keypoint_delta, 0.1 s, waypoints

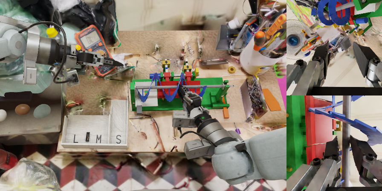R 111 720 382, -36 31 88, -1 -95 32, 17. L -81 613 402, 87 49 12, -47 72 50, 35. Camera 844, -1 90 44, 100 1 0

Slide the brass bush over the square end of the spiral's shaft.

R502499502501505498501496501 L500500500498504503502497498
